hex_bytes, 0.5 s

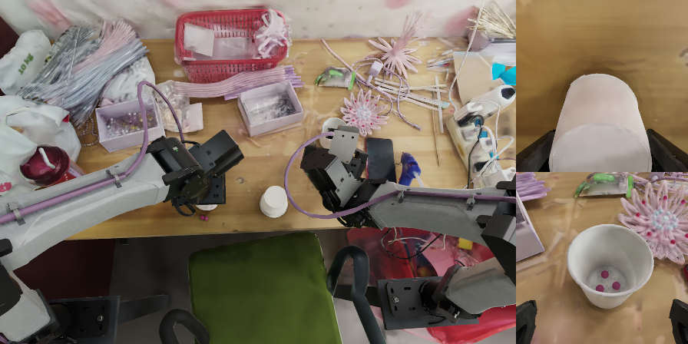R 198 639 305, 15 50 85, 99 -2 -17, 88. L -108 639 186, -2 99 15, 100 1 5, 58. Camera 707, 2 94 35, 100 -3 0

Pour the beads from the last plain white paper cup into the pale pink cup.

7E482195A7F87F47F7000800800800800800800795
